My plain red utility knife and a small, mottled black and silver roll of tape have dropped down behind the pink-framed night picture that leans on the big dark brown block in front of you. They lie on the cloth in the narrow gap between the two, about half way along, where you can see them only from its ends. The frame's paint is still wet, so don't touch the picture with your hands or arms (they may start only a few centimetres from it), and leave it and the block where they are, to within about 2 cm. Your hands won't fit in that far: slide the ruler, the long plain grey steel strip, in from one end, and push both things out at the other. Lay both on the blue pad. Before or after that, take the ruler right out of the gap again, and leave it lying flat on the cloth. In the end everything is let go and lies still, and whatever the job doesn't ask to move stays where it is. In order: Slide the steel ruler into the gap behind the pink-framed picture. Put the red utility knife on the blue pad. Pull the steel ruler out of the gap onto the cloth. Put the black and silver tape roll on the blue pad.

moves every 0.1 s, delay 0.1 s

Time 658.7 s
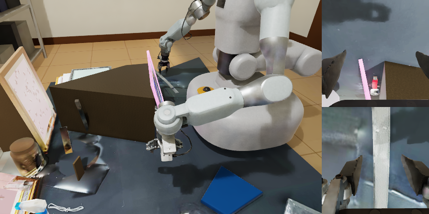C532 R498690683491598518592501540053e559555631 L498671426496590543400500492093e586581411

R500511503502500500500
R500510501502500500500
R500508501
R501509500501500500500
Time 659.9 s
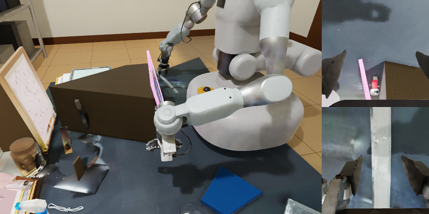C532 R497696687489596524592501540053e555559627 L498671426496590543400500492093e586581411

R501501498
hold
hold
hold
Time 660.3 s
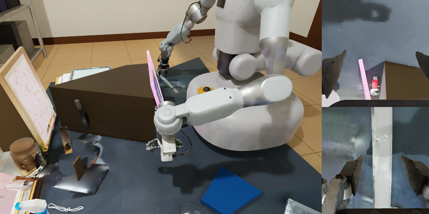C532 R497697686489597524592501540053e555560627 L498671426496590543400500492093e586581411

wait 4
R500501500
R500503500
R499504500
R499504500
R500503500
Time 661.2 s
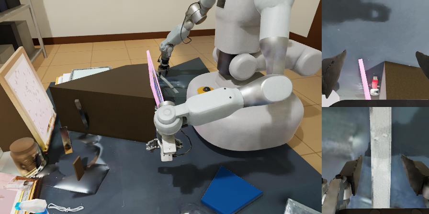C532 R497698686489597523592501540053e554560626 L498671426496590543400500492093e586581411

R500503500
R499503501
R499504501
R499504501
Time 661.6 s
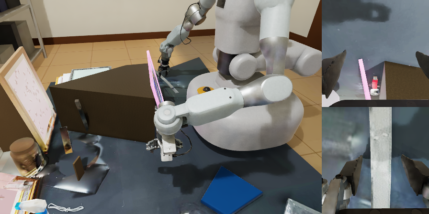C532 R497699686489597523592501540053e553562625 L498671426496590543400500492093e586581411

R500503500
R500500500
hold
hold
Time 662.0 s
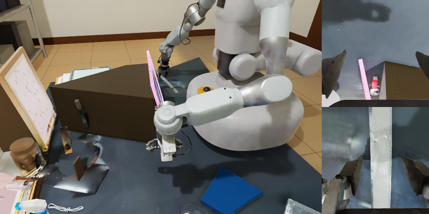C532 R497699686489597524592501540053e551562624 L498671426496590543400500492093e586581411

hold
R500501500
hold
R500501501500500500460
R500501500500500500460
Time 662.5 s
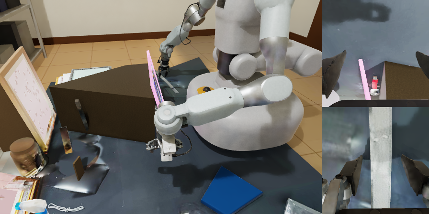C532 R497699686489597523592501540047e551562624 L498671426496590543400500492093e586581411

R502501500500500499460
R502501500500500499472
R502501500500500500472
R502502499500500500472
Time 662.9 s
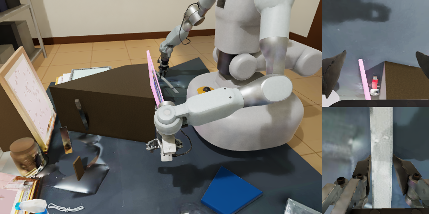C532 R497699687489597523592501540030e551562624 L498671426496590543400500492093e586581411

R501498499
R501495499
R500496500
R496496502
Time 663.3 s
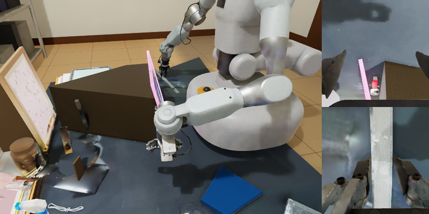C532 R498699686490597523592500540030e552562625 L498671426496590543400500492093e586581411

R496497503
R496497503
R496496503
R496497503
R497497503
R498498501
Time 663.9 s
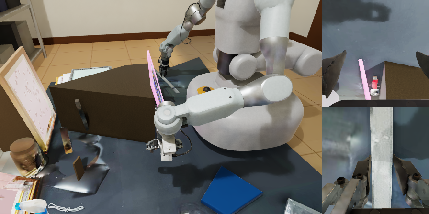C532 R498699686489597523592501540030e553561625 L498671426496590543400500492093e586581411

R498499500
hold
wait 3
R500500499500504500490
R500500498501508500490
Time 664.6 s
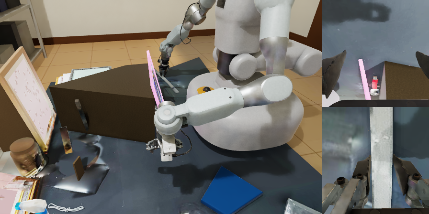C532 R497698687489597524592501539030e553561625 L498671426496590543400500492093e586581411

R498500495501514501490
R499501492501518501490
R500501490500518500490
R501501487498518500490
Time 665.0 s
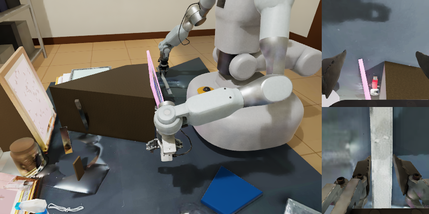C532 R498698686495596528598500518030e553563624 L498671426496590543400500492093e586581411

R501500484498519501490
R503500480499519501490
R499501472499513500490
R493502466499507500490
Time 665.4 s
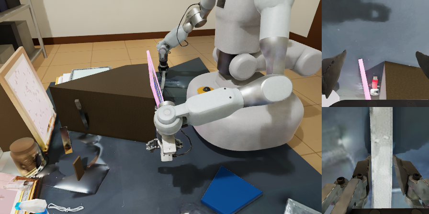C532 R500698679502596527600500490030e555565622 L498671426496590543400500492093e586581411

R485501464499501501490
R483501465499497500490
R484501465498495500490
R485501464498494501490
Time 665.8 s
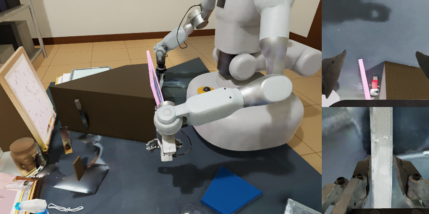C532 R495698666503596526599500489030e557567621 L498671426496590543400500492093e586581411

R487501464496494500490
R489502463494493500490e504507494
R487501464493494501490e503507493
R488501463492495500490
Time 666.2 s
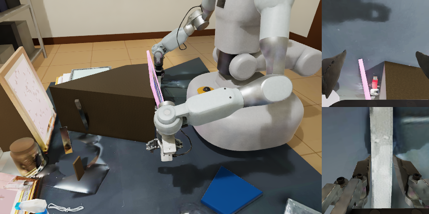C532 R489698653500598521600500497030e558568619 L498671426496590543400500492093e586581411

R488501464493494500490
R485501464493493500490
R488502462493494500490
R490501462493496500490
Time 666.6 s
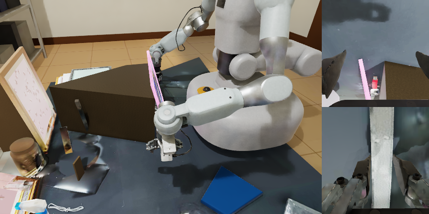C532 R485699639499599511600500506030e557570618 L498671426496590543400500492093e586581411

R495501461492497499490
R497500460492498500490
R500500461492498500490
R502501461492499499490
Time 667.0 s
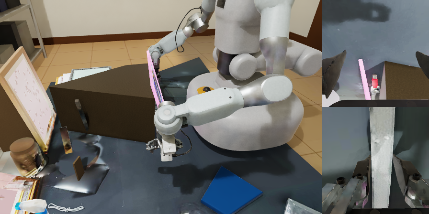C532 R483699624499600500600501509030e557572615 L498671426496590543400500492093e586581411

R502501462492499499490e505510489
R502500461492499499490e506510489
R503500462492500500490
R503500464493500500490
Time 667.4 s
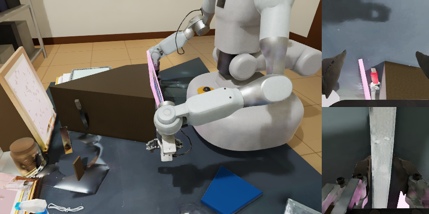C532 R483699609501599490599500510030e559575612 L498671426496590543400500492093e586581411

R503501474495500499490
R501500481496500499490
R500500491498499500523
R499500495499499500523
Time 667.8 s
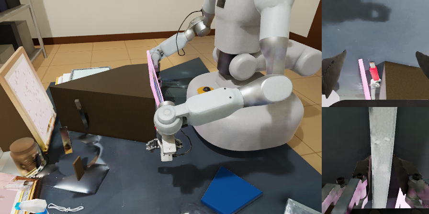C532 R485699601502599484599500510030e560576611 L498671426496590543400500492093e586581411

R499500497500500500520
R500500498500500500508
R501500498
R501501498
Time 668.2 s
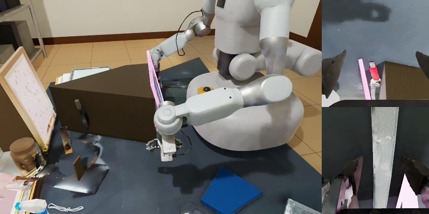C532 R484699600501599483599500510051e560576610 L498671426496590543400500492093e586581411

R501501499
hold
R500499506
R499498512501500500500
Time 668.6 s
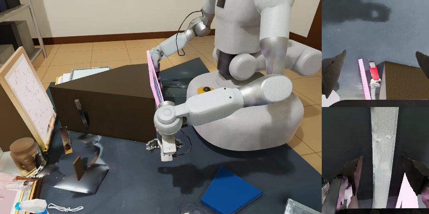C532 R484699600501599483599500511052e559576610 L498671426496590543400500492093e586581411

R497497525504500501500
R495497533505500501500
R495498536504500500500
R494499537504500501500
